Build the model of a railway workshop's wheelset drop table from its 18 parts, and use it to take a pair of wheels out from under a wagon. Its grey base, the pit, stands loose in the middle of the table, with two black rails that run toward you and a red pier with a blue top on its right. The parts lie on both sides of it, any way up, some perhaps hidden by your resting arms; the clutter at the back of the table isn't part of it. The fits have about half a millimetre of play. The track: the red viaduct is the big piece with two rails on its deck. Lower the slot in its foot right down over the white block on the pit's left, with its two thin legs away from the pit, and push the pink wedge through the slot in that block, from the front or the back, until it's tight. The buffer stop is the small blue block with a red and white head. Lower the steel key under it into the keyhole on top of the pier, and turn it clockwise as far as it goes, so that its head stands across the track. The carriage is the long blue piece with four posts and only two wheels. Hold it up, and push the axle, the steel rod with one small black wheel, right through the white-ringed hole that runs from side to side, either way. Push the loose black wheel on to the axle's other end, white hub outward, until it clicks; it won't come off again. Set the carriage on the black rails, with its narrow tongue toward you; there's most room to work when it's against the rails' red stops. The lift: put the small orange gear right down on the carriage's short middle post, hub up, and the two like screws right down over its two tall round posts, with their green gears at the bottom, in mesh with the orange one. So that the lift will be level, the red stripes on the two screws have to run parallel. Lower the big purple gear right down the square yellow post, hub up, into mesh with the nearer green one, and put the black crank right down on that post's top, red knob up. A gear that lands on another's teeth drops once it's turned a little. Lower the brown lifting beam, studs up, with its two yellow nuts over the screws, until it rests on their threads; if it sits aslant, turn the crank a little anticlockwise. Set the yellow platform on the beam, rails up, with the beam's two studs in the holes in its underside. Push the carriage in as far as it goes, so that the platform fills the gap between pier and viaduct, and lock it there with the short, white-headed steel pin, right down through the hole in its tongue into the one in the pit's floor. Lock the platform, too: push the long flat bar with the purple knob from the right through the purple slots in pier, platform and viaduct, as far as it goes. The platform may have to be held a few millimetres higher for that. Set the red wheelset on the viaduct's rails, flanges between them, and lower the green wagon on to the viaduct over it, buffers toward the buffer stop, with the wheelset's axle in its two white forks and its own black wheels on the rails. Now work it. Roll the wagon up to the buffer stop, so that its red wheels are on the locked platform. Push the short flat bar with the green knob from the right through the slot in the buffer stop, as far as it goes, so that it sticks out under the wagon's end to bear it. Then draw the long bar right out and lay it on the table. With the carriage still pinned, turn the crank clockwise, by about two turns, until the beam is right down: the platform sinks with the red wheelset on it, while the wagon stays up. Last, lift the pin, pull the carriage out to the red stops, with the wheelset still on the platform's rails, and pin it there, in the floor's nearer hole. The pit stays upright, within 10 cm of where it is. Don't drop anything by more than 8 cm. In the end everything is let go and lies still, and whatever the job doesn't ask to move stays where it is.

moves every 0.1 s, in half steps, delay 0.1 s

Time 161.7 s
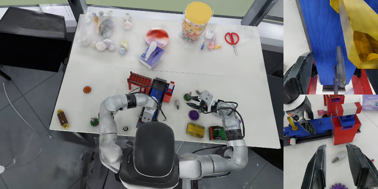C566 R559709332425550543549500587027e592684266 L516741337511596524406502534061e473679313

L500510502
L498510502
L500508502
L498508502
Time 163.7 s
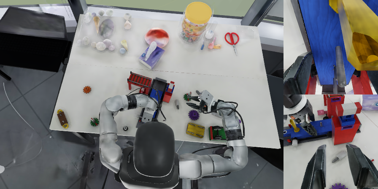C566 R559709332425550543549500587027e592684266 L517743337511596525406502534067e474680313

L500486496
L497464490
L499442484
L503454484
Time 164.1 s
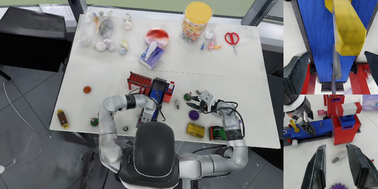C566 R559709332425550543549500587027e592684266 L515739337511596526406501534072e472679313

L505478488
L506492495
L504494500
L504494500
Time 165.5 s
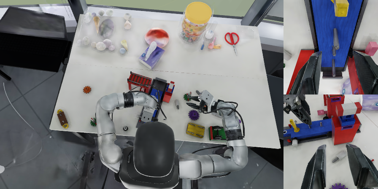C566 R559709332425550543549500587027e592684266 L516730336512596526406502533037e469673313

L465460473504506498500
L448476461508510497500
L446488459508510495500
L450502454510512497500
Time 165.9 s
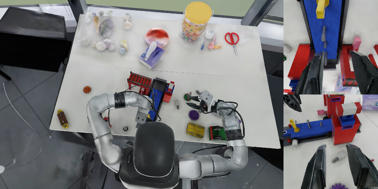C566 R559709332425550543549500587027e592684266 L508722332514595529406503535034e461669310

L445510451510512497500
L451512452510512497500
L455518450510512495500
L453524448510512495500
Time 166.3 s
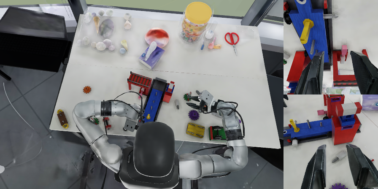C566 R559709332425550543549500587027e592684266 L498723324517593533408503539034e449669303

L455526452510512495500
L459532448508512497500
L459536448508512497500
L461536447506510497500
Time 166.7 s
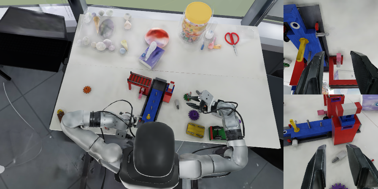C566 R559709332425550543549500587027e592684266 L489726317521590538410503543034e439670294

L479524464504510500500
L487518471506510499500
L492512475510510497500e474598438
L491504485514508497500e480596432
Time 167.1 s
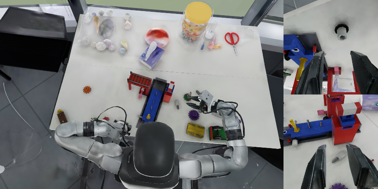C566 R559709332425550543549500587027e592684266 L484734308522592534411505545034e434677284

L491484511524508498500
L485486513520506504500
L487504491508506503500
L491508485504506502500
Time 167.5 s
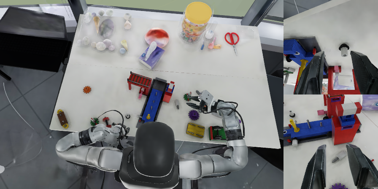C566 R559709332425550543549500587027e592684266 L482734308525588540412504546034e431690275

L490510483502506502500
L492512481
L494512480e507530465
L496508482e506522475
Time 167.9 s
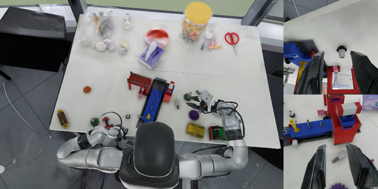C566 R559709332425550543549500587027e592684266 L481735307526587542412503547034e432694270

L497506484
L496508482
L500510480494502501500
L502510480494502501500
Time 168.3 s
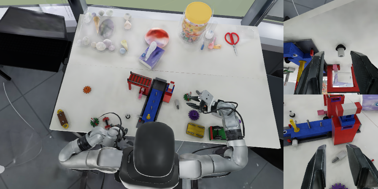C566 R559709332425550543549500587027e592684266 L480734307525586544412501548034e432697268

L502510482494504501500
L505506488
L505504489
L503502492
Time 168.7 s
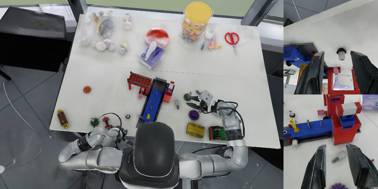C566 R559709332425550543549500587027e592684266 L480735306525587542412502548034e432697267

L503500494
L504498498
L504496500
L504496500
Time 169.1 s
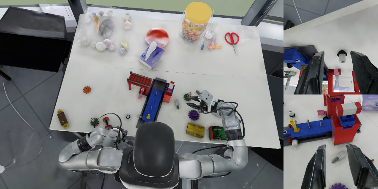C566 R559709332425550543549500587027e592684266 L480736305525588541412503548034e432697267

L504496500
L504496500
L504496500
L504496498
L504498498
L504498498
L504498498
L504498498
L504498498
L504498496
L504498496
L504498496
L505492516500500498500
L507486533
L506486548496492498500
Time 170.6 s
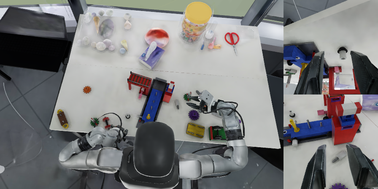C566 R559709332425550543549500587027e592684266 L481734307527586543414502550034e433697269

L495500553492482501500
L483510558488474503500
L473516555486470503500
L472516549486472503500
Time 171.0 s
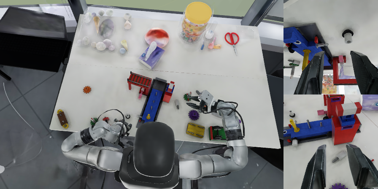C566 R559709332425550543549500587027e592684266 L486730313529584545415502553034e434696277

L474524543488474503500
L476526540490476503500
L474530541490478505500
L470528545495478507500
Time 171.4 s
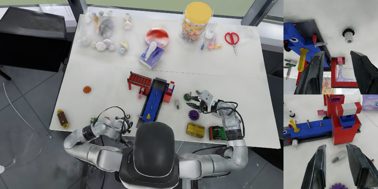C566 R559709332425550543549500587027e592684266 L487731315529585543414504550034e435697280

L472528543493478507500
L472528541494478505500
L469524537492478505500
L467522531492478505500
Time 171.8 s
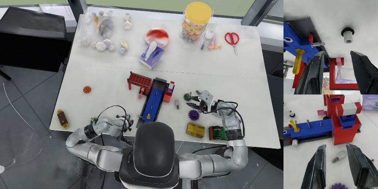C566 R559709332425550543549500587027e592684266 L487733318528585544413503549034e437699282

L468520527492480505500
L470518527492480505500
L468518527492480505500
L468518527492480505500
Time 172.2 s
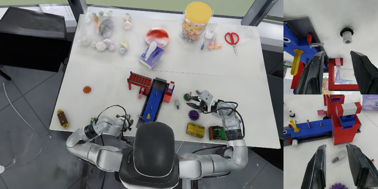C566 R559709332425550543549500587027e592684266 L487733318527585544413503548034e437699281

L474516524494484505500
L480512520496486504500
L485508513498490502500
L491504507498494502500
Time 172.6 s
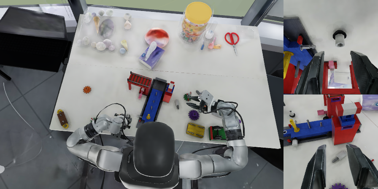C566 R559709332425550543549500587027e592684266 L484735320524587544410503543034e437699282

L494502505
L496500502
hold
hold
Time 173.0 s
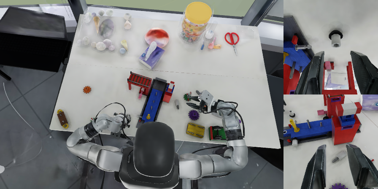C566 R559709332425550543549500587027e592684266 L483735321522587544409502541034e437699282

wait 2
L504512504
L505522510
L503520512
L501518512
